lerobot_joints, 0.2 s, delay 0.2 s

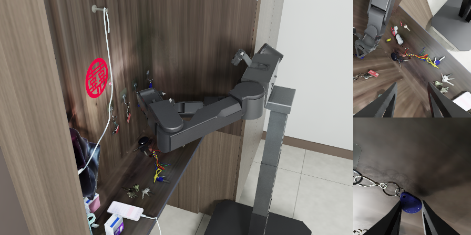R joints -28 0 23 -62 -71 -9 -18, 639 -98 235, 100 0 0, 0 -53 -85, 29. L joints 87 -57 -85 102 5 -68 17, 397 203 388, 2 -56 -83, -66 62 -43, 45. Camera -212 1463 1355, 31 -76 -56, -93 -38 0
{"right_j1.pos": -28.0, "right_j2.pos": 0.5, "right_j3.pos": 23.3, "right_j4.pos": -62.0, "right_j5.pos": -71.0, "right_j6.pos": -9.0, "right_j7.pos": -18.3, "right_grip.pos": 29, "left_j1.pos": 87.2, "left_j2.pos": -56.7, "left_j3.pos": -84.8, "left_j4.pos": 102.2, "left_j5.pos": 4.7, "left_j6.pos": -67.6, "left_j7.pos": 17.5, "left_grip.pos": 45}

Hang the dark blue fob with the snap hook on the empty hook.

{"right_j1.pos": -28.0, "right_j2.pos": 0.4, "right_j3.pos": 23.4, "right_j4.pos": -61.9, "right_j5.pos": -71.0, "right_j6.pos": -9.0, "right_j7.pos": -18.4, "right_grip.pos": 46, "left_j1.pos": 87.2, "left_j2.pos": -56.7, "left_j3.pos": -84.8, "left_j4.pos": 102.2, "left_j5.pos": 4.7, "left_j6.pos": -67.6, "left_j7.pos": 17.5, "left_grip.pos": 46}
